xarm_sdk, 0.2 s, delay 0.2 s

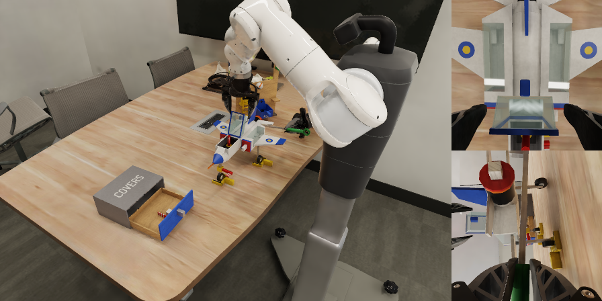R 274 -300 87, 48 88 -6, -12 0 -99, 14. L 405 -76 228, 0 -9 -100, -100 -2 0, 76. Camera -65 823 744, 42 -71 -56, -86 -51 0
right.set_servo_cartesian([273.6, -299.5, 86.6, -93.4, 6.0, -28.8])
right.set_gripper_position(143)
left.set_servo_cartesian([405.0, -75.5, 228.0, -179.9, -5.0, -89.1])
left.set_gripper_position(783)

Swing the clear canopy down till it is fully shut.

right.set_servo_cartesian([273.8, -299.6, 86.8, -93.4, 6.0, -28.9])
right.set_gripper_position(0)
left.set_servo_cartesian([405.0, -75.8, 220.3, -180.1, -5.0, -89.5])
left.set_gripper_position(515)
